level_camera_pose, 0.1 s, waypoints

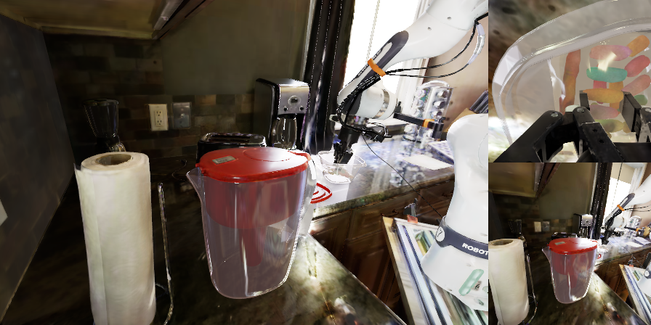R 380 354 873, -18 98 1, -10 -1 -99, 36. Camera 399, 1 36 93, 100 -3 0
R595589468482598501490499401036

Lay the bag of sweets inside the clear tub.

R595590467483599500490499401000
